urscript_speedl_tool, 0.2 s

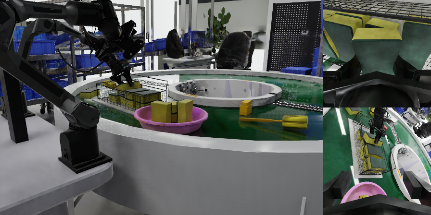R -142 48 951, 1 44 90, 67 -67 32, 85. L -163 235 1321, 51 86 -2, -61 37 70, 51. Camera 327, 0 25 97, 100 0 0

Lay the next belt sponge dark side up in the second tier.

speedl(in_tool([0.000, 0.000, 0.000, 0.00, 0.00, 0.00]), a=5) # right
rq_move(2) # right
speedl(in_tool([0.000, -0.003, -0.005, 0.00, 0.00, 0.00]), a=5) # left
rq_move(112) # left
